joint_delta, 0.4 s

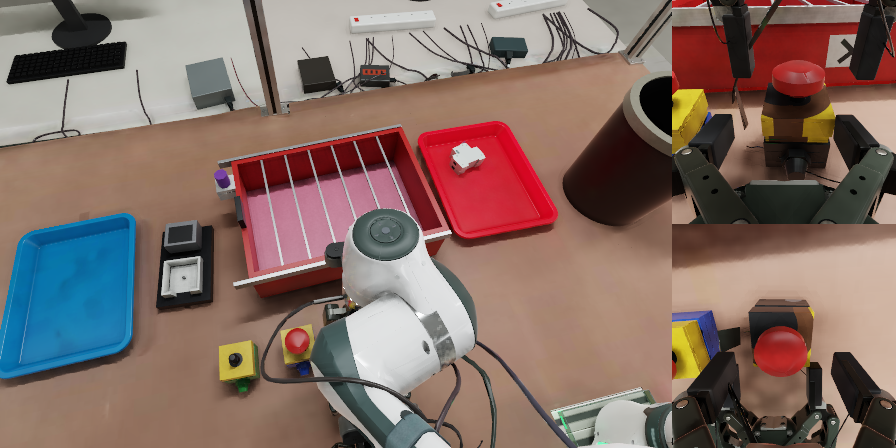R joints -51 -46 103 -128 57 123 23, 294 -91 94, -1 1 -100, -9 -100 -1, 82. L joints -91 47 4 -104 85 108 -151, 268 -74 60, 96 -5 -26, -6 -100 0, 83. Camera 143 -7 790, 47 -10 -88, -22 -98 -1

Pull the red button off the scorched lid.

R483496514509498506500501 L512523512521533525498500
